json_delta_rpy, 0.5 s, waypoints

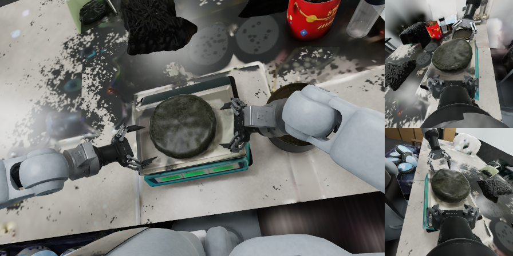R 337 -178 194, 31 63 -72, 95 -24 21, 99. L 340 36 194, 31 -58 -75, -95 -23 -21, 99. Camera 105 -226 867, 34 18 -92, -16 -96 -24

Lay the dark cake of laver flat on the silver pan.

{"right": {"position": {"x": -27.7, "y": -46.2, "z": 30.0}, "rotation": {"roll": 0.5, "pitch": 0.0, "yaw": 0.1}, "grip": 0.98}, "left": {"position": {"x": -13.3, "y": 42.7, "z": 20.0}, "rotation": {"roll": -0.4, "pitch": -0.1, "yaw": -0.3}, "grip": 0.98}}
